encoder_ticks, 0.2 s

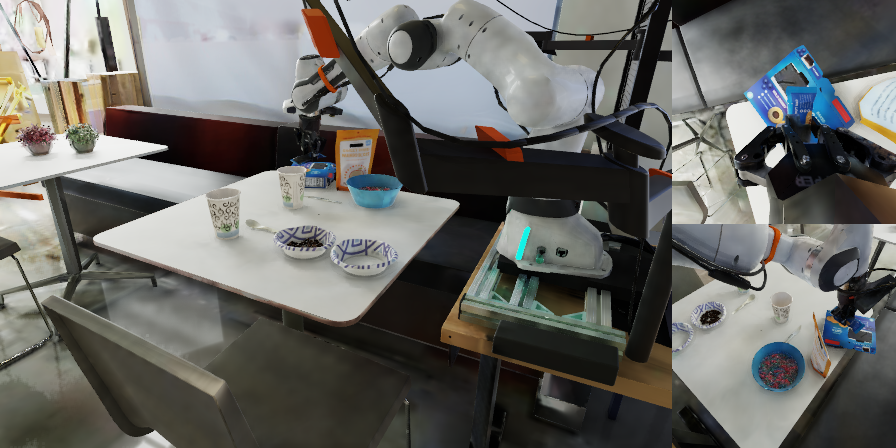R joints -19 58 -2 -61 -8 133 -91, 772 -309 92, 16 -21 -96, -95 22 -21, 40. Camera -62 979 464, 46 -81 -38, -87 -49 0
1837,2711,2022,1349,1954,3561,1009,40

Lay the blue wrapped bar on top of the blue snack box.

1822,2735,2038,1369,1960,3586,972,0
